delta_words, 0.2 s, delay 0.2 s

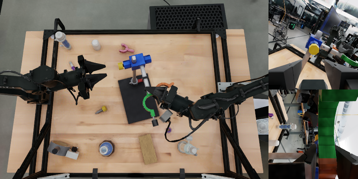R 45 640 140, -90 2 43, -3 -100 0, 18. L -116 645 210, 97 0 25, 22 -46 -86, 41. Camera 949, -1 98 21, 100 1 0

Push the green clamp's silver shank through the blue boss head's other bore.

R left 2 down 1 away 7 tipaway 0 close 18 L right 0 open 1
